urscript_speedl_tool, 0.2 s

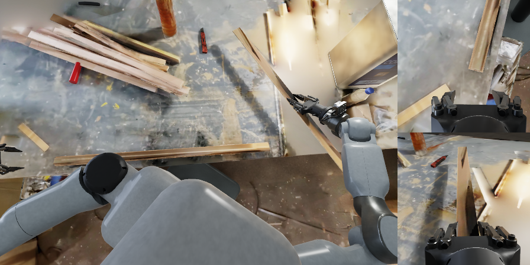R 435 852 395, -42 59 69, 86 1 51, 40. L -732 811 98, 20 98 7, 33 0 -94, 72. Camera 972, 0 97 25, 100 0 0

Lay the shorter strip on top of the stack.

speedl(in_tool([0.026, -0.057, 0.004, 0.10, -0.02, -0.10]), a=5) # right
rq_move(255) # right
speedl(in_tool([0.000, 0.000, 0.000, 0.00, 0.00, 0.00]), a=5) # left
rq_move(49) # left
